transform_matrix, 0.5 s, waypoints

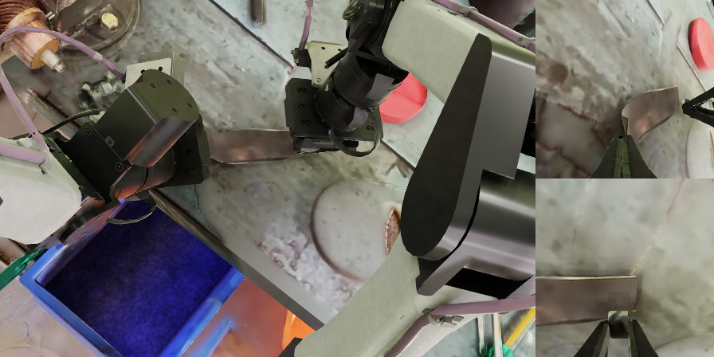R 303 -317 31, -1 0 -100, -5 -100 0, 11. L 300 -185 38, 44 -67 -59, -18 -71 68, 0. Camera -1 0 707, 34 -34 -88, -12 -94 32
right matrix: 0.999 -0.051 -0.009 0.303 -0.051 -0.999 0.004 -0.317 -0.010 -0.003 -1.000 0.031; gripper: 0.011
left matrix: 0.880 -0.175 0.442 0.300 0.197 -0.711 -0.675 -0.185 0.432 0.681 -0.591 0.038; gripper: 0.000

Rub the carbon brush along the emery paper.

right matrix: 0.999 -0.023 0.043 0.308 -0.023 -1.000 -0.017 -0.313 0.043 0.016 -0.999 0.027; gripper: 0.000
left matrix: 0.880 -0.175 0.441 0.300 0.197 -0.711 -0.675 -0.185 0.432 0.681 -0.592 0.038
